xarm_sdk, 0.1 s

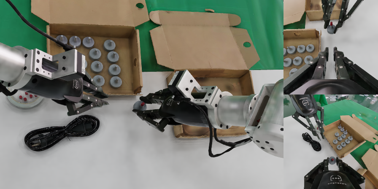R 350 -26 80, 29 41 -87, 81 -59 -1, 31. L 362 82 119, -5 -71 -71, -100 7 -1, 12. Camera 141 210 865, 28 -28 -92, -11 -96 26
right.set_servo_cartesian([350.2, -25.9, 80.1, -179.3, -29.9, 53.7])
right.set_gripper_position(224)
left.set_servo_cartesian([362.0, 82.0, 119.5, -179.5, -45.0, -94.4])
left.set_gripper_position(87)

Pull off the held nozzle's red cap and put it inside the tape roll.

right.set_servo_cartesian([353.0, 18.5, 81.3, -179.6, -30.2, 67.4])
right.set_gripper_position(0)
left.set_servo_cartesian([360.8, 65.8, 121.8, -179.5, -45.1, -99.6])
left.set_gripper_position(79)
